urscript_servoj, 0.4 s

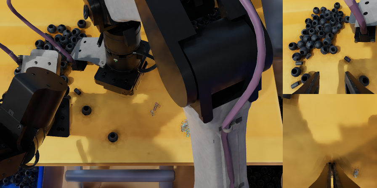R joints 27 111 66 -45 0 -42, 292 -43 12, -1 0 -100, 93 -36 -1, 2. L joints -40 63 12 7 -26 -24, 248 80 62, 77 -7 -63, -9 -100 0, 31. Camera -150 -74 755, 50 0 -87, 0 -100 0
servoj([0.4663, 1.9368, 1.1493, -0.7916, 0.0006, -0.7320]) # right
rq_move(249) # right
servoj([-0.7004, 1.1047, 0.2060, 0.1197, -0.4567, -0.4175]) # left
rq_move(167) # left

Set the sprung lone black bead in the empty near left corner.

servoj([0.4670, 1.8706, 1.2217, -0.9319, 0.0016, -0.7312]) # right
rq_move(255) # right
servoj([-0.3135, 1.0979, 0.1935, 0.1788, 0.3251, 0.2791]) # left
rq_move(170) # left
